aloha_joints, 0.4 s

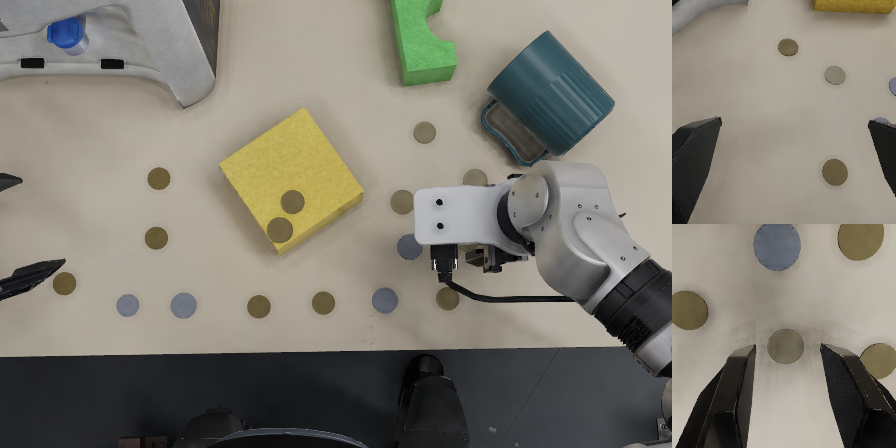R joints -69 -62 67 -4 19 35 61, 268 -136 23, -3 27 -96, 100 6 -1, 35. L joints -9 63 16 14 -23 16 -80, 255 267 78, 39 -66 -64, -82 -56 7, 85. Camera 138 -15 852, 16 1 -99, 5 -100 0
[-0.158, 1.107, 0.286, 0.243, -0.394, 0.277, -1.403, 1.00, -1.205, -1.091, 1.170, -0.077, 0.328, 0.603, 1.064, 0.41]

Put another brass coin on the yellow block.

[-0.158, 1.107, 0.286, 0.243, -0.394, 0.277, -1.403, 1.00, -1.201, -1.094, 1.171, -0.080, 0.319, 0.602, 1.062, 0.43]
